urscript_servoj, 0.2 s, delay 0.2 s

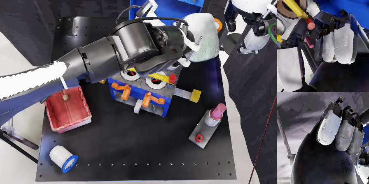R joints 10 -51 71 -4 -37 -67, 513 -236 199, -12 40 -91, -96 -27 1, 38, tips 32 102 73, 33 39 78, 25 75 6, 39 75 -6, 52 74 -22. L joints 1 -98 78 12 30 83, 484 -110 163, 6 3 -100, 51 -86 0, 13, tips 23 -87 66, 22 -46 69, 23 -72 9, 39 -70 -3, 56 -67 -12. Camera 149 -8 721, 40 -1 -92, 0 -100 1
servoj([0.1826, -0.8831, 1.2314, -0.0682, -0.6488, -1.1714]) # right
rq_move(152) # right
set_thumb([0.032, 0.102, 0.073]) # right
set_index([0.033, 0.039, 0.078]) # right
set_middle([0.025, 0.075, 0.006]) # right
set_ring([0.039, 0.075, -0.006]) # right
set_little([0.052, 0.074, -0.022]) # right
servoj([0.0172, -1.7073, 1.3641, 0.2144, 0.5257, 1.4453]) # left
rq_move(219) # left
set_thumb([0.023, -0.087, 0.066]) # left
set_index([0.022, -0.046, 0.069]) # left
set_middle([0.023, -0.072, 0.009]) # left
set_ring([0.039, -0.070, -0.003]) # left
set_little([0.056, -0.067, -0.012]) # left

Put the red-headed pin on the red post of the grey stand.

rq_move(136) # right
servoj([-0.0741, -1.7069, 1.3304, 0.2019, 0.6193, 1.4215]) # left
rq_move(255) # left
